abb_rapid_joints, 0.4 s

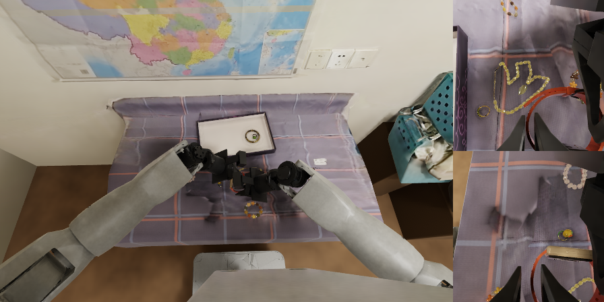R joints -1 -31 40 106 15 -26 56, 360 19 118, 0 67 -74, 100 0 0, 18. L joints 16 39 -50 -98 1 23 51, 425 22 118, -1 -67 -74, -100 1 1, 8. Torso joints -157. Base. Head 0 65. Camera 161 63 859, 43 -1 -90, -3 -100 0
T_ROB_R: MoveAbsJ [-0.8,-31.0,39.6,105.8,14.7,-26.4,56.1], vmax, fine, tool0;
T_ROB_R: g_MoveTo 17.9;
T_ROB_L: MoveAbsJ [15.8,39.2,-50.3,-98.4,1.4,22.7,50.7], vmax, fine, tool0;
T_ROB_L: g_MoveTo 8.2;
Set_torso [-157.0];
Set_base [0.0,0.0,0.0];
Set_head [0.0,64.6];

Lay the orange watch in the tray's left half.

T_ROB_R: MoveAbsJ [-0.7,-32.0,38.8,108.0,14.0,-27.3,57.2], vmax, fine, tool0;
T_ROB_R: g_MoveTo 20.1;
T_ROB_L: g_MoveTo 0.0;
